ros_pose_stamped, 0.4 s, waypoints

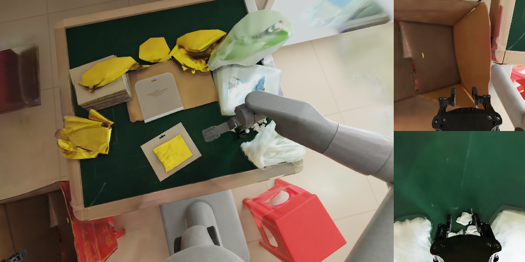R 383 -251 16, 0 0 -100, 98 18 0, 47. L 144 562 93, 15 -27 -95, 11 -95 28, 35. Camera 284 -70 703, 19 -4 -98, -24 -97 -1
right_pose: {position: {x: 0.3831, y: -0.2509, z: 0.0159}, orientation: {x: 0.641, y: 0.768, z: -0.001, w: 0.002}}
right_gripper: {position: 0.0472}
left_pose: {position: {x: 0.1445, y: 0.5624, z: 0.0929}, orientation: {x: 0.986, y: 0.065, z: 0.066, w: 0.139}}
left_gripper: {position: 0.0354}

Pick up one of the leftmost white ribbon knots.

right_pose: {position: {x: 0.3838, y: -0.2502, z: 0.0089}, orientation: {x: 0.640, y: 0.769, z: -0.002, w: 0.002}}
right_gripper: {position: 0.0471}
left_pose: {position: {x: 0.1442, y: 0.5625, z: 0.0928}, orientation: {x: 0.986, y: 0.065, z: 0.066, w: 0.139}}
left_gripper: {position: 0.0358}
